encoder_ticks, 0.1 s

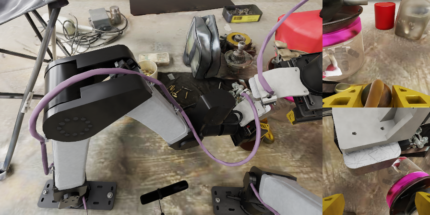R joints -10 56 74 -88 0 -108, 164 -261 239, 32 -6 -94, 94 15 31, 68. L joints -67 113 50 52 10 2, 178 -260 123, 21 -96 -19, -98 -22 -1, 27. Camera -94 -4 533, 60 3 -80, 4 -100 -1
1933,2686,2885,1042,2050,817,68,1286,3329,2619,2635,2165,2075,27

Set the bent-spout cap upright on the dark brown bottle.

1933,2686,2885,1042,2050,817,68,1287,3331,2603,2659,2174,2076,0
